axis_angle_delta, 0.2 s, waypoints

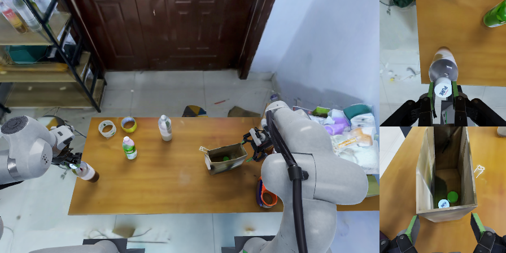R 452 -320 105, -23 68 -70, 96 29 -3, 88. L 354 449 252, 0 0 -100, 7 -100 0, 31. Camera 64 -24 1108, 48 -2 -88, -2 -100 2

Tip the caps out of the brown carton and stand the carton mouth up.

right position: -0.2 2.1 -1.6; rotation: 0.69 -0.58 -0.43 2.2
left gripper: 2.0
